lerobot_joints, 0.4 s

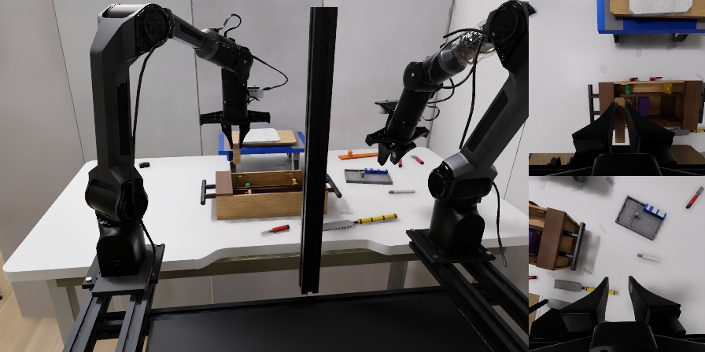R joints 7 67 -33 2 39 -10, 231 -270 130, 32 9 -94, 27 -96 0, 31. L joints -41 99 -73 13 56 -47, 306 93 160, 27 0 -96, 0 -100 0, 15. Camera -617 126 475, 91 -10 -40, -11 -99 0
{"right_j1.pos": 6.9, "right_j2.pos": 67.2, "right_j3.pos": -32.7, "right_j4.pos": 2.0, "right_j5.pos": 39.5, "right_j6.pos": -9.9, "right_grip.pos": 31, "left_j1.pos": -41.2, "left_j2.pos": 99.2, "left_j3.pos": -72.6, "left_j4.pos": 12.6, "left_j5.pos": 56.2, "left_j6.pos": -47.1, "left_grip.pos": 15}

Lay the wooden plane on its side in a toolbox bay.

{"right_j1.pos": 6.9, "right_j2.pos": 67.2, "right_j3.pos": -32.7, "right_j4.pos": 2.0, "right_j5.pos": 39.5, "right_j6.pos": -9.9, "right_grip.pos": 32, "left_j1.pos": -49.6, "left_j2.pos": 108.6, "left_j3.pos": -81.6, "left_j4.pos": 14.3, "left_j5.pos": 57.9, "left_j6.pos": -56.2, "left_grip.pos": 0}
